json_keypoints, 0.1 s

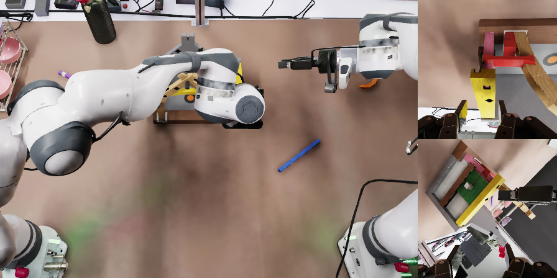R 540 -265 250, 18 93 -31, -68 35 65, 61. L 479 -124 188, 67 -3 -74, 2 100 -2, 45. Camera -188 0 1147, 45 -2 -89, -1 -100 1
{"right": {"points": [517.6, -376.6, 287.5, 567.2, -278.8, 224.1, 512.2, -250.6, 276.4]}, "left": {"points": [398.5, -120.3, 276.5, 479.9, -91.0, 187.1, 478.6, -156.1, 188.4]}}

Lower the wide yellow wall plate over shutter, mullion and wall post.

{"right": {"points": [517.5, -376.5, 287.6, 567.0, -278.8, 224.3, 512.5, -250.6, 276.2]}, "left": {"points": [398.9, -119.7, 276.4, 480.6, -90.1, 187.4, 479.2, -155.7, 188.4]}}
